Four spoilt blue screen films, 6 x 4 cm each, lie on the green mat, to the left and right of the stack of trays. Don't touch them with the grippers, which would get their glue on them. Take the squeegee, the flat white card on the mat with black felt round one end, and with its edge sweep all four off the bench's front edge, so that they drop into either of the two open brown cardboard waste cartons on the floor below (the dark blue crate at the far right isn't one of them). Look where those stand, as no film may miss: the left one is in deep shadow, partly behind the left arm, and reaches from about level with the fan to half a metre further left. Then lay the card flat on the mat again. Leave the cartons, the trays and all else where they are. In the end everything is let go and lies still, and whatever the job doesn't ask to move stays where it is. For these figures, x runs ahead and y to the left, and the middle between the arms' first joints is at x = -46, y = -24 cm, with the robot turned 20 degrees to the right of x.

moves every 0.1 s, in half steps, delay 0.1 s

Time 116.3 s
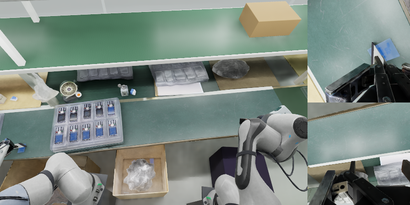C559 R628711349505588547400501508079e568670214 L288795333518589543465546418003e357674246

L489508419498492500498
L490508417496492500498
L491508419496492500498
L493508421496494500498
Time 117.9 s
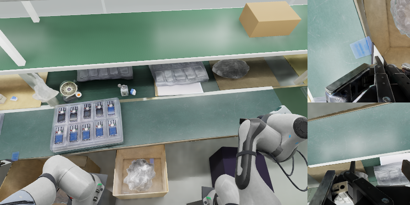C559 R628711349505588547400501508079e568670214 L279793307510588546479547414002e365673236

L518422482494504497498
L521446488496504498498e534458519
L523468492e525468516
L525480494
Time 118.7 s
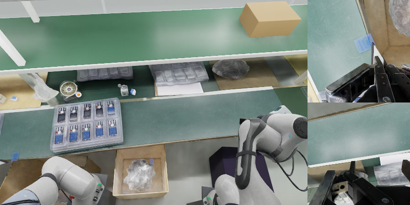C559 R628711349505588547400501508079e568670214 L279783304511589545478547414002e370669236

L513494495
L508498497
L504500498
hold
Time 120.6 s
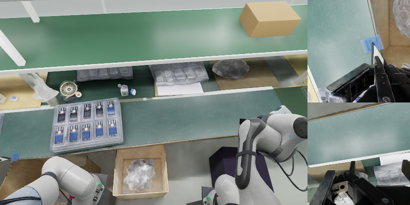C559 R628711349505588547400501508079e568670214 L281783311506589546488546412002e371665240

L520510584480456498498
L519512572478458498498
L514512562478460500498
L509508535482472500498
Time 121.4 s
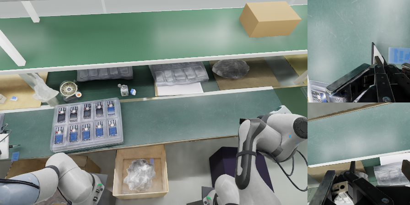C559 R628711349505588547400501508079e568670214 L285787332495592539516539409002e367659257

L498526502492492501498
L498524500494494501498
L498520502494496501498
L496518504
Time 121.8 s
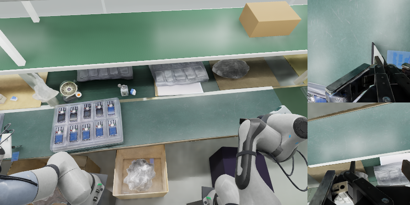C559 R628711349505588547400501508079e568670214 L286791332495593537518537409002e365659260

L495516506
L495516506
L495516508
L495516508
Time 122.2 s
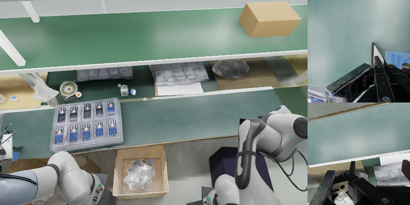C559 R628711349505588547400501508079e568670214 L286793331495593536519536409002e365660261

L495516510
L495516512
L495514512
L495512512
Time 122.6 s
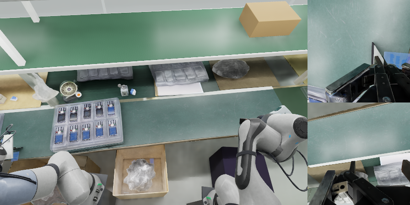C559 R628711349505588547400501508079e568670214 L286794331494593535519536409002e364660261

L495512514
L495512512
L495512512
L495512512
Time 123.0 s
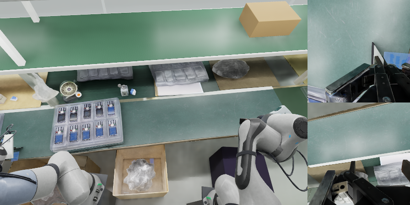C559 R628711349505588547400501508079e568670214 L286795331494594535519535408002e364660262

L495510512
L495510512
L495510512
L495510512
L495510512
L495510512
L495510512
L495510512
L495510512
L495510510
L495510510
L495510506
L498510502
L498510496
L499510490
L502508482
L502508474
L505506464
L506506454
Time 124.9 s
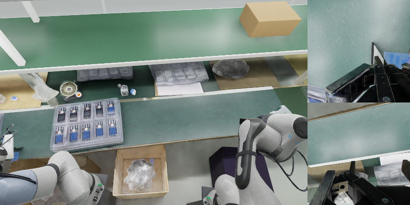C559 R628711349505588547400501508079e568670214 L286795330494593535520536409003e364660261

L509504449
L511504447
L513504449
L515502451
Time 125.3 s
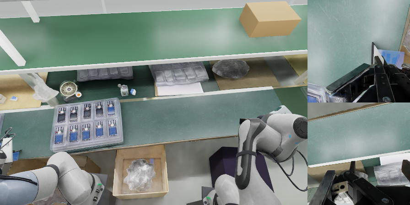C559 R628711349505588547400501508079e568670214 L286795325493593536520536409003e366660258

L514502453
L516502453
L518502453
L518502453
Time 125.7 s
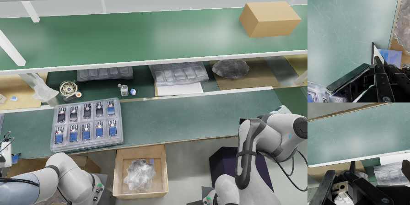C559 R628711349505588547400501508079e568670214 L287795320492593536521537409003e368659255

L518502453
L521502452
L521502452
L521502452
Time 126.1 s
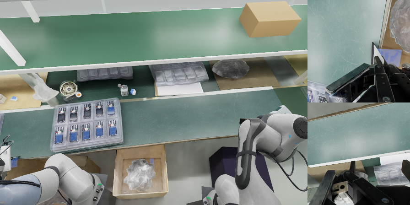C559 R628711349505588547400501508079e568670214 L287795315492593536520537409003e370659252

L521500452
L522500454
L520492458
L519480464
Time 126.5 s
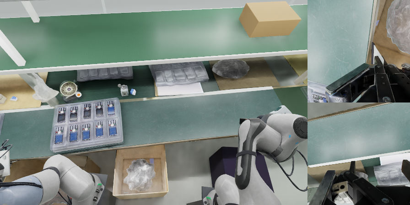C559 R628711349505588547400501508079e568670214 L289795309492593536521537410002e372659250

L517458471496506500498
L516440475496504500498
L516430477494504497498
L518430478492504497498
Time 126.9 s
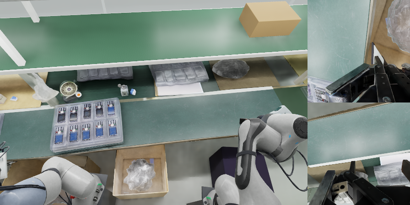C559 R628711349505588547400501508079e568670214 L289790306491592538520539410002e377658247

L520452480490504497498e550466525
L520476484490502497498
L521494488492502495498
L519502490494502495498
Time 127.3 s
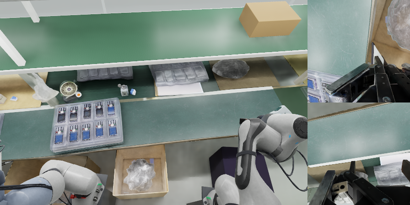C559 R628711349505588547400501508079e568670214 L289782305491592538519539410002e383654247

L517502492494502495498
L515502491494502495498
L513500491494500497498
L507500493
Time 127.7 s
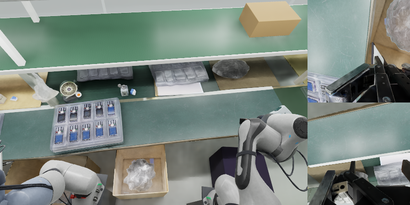C559 R628711349505588547400501508079e568670214 L290782304493592537519538409002e384654247

L505500494
L502500496
hold
hold
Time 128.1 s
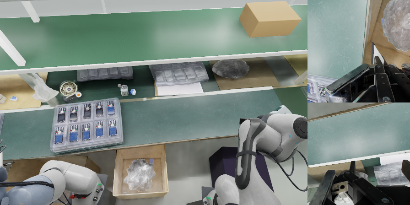C559 R628711349505588547400501508079e568670214 L291783303493593535519536408002e384653249

hold
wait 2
L496496502e500502496
L492486499502502500498e506496503
L486470495500504502498e515488513
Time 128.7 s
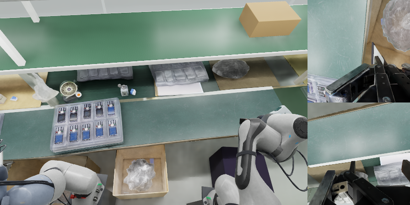C559 R628711349505588547400501508079e568670214 L291782303493593535519536409002e385652250

L479452490499506506498e525480528
L473436483495510508498e534470549
L471426483493512509498e540464570
L475424488493516509498e540460590
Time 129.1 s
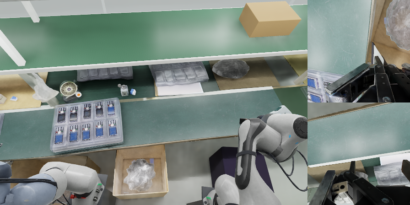C559 R628711349505588547400501508079e568670214 L290776304492592537518538409002e388650253

L478430498493518507498e534462608
L485444511493522505498e523468621
L490462525494524503498e510476631
L492482541498528502498e495486638
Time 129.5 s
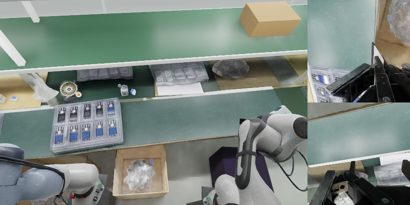C559 R628711349505588547400501508079e568670214 L289766306492592539510540409002e393645265

L497506556502530500498e477498640
L498530568508530497498e459512637
L501550580514530495498e442524629
L502568589521528494498e427536616
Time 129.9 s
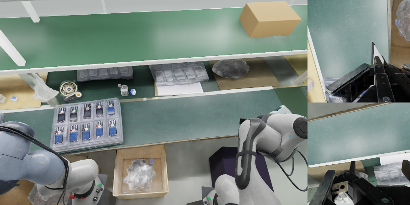C559 R628711349505588547400501508079e568670214 L292767315498590544500544410002e392644281

L501578595527526494498e415546599
L499580598533524495498e408552580
L497574600538520498498e408556560
L493564598542514500498e410558542
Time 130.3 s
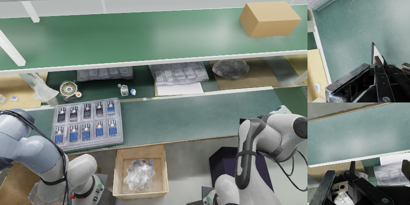C559 R628711349505588547400501508079e568670214 L297781331510583555493556417002e382649297

L488552591542510502498e417554525
L484536583540508504498e428550513
L477520570536504505498e441542505
L473504556529502509498e458530498
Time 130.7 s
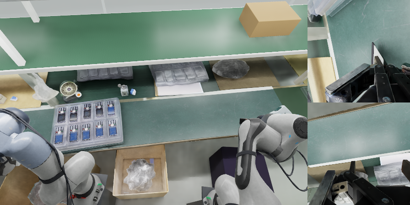C559 R628711349505588547400501508079e568670214 L302795347516567572494574433002e368658303

L470492537521502510498e474518496
L470480521513504511498e488506495
L469472511507504511498
L469470507505504511498
